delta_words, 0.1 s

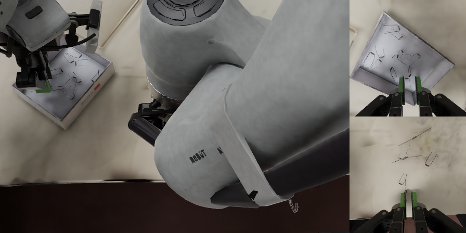R 2 661 240, 0 100 0, 100 0 -3, 12. L -227 655 333, -3 99 -14, 4 -14 -99, 21. Camera 689, -2 93 38, 100 2 0

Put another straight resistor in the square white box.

R left 5 down 14 near 1 tipaway 0 close 1 L tipaway 0 open 1
